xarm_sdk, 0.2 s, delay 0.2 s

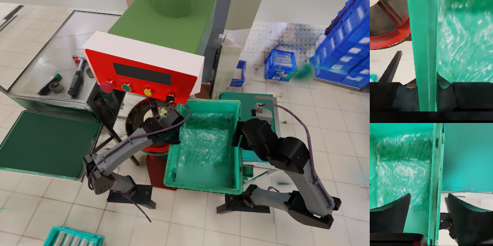R 189 -198 355, 76 6 -65, -1 -99 -11, 71. L 221 79 208, 42 -22 -88, -7 -97 21, 15. Camera -126 21 976, 51 2 -86, 6 -100 1
right.set_servo_cartesian([189.1, -197.8, 355.0, -170.0, -48.9, -8.4])
right.set_gripper_position(690)
left.set_servo_cartesian([221.1, 78.7, 208.5, 166.4, -25.2, 1.7])
left.set_gripper_position(142)

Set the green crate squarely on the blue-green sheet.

right.set_servo_cartesian([185.0, -196.4, 301.9, -177.4, -33.2, -6.3])
right.set_gripper_position(686)
left.set_servo_cartesian([228.2, 81.4, 212.0, 167.1, -27.1, 2.5])
left.set_gripper_position(0)
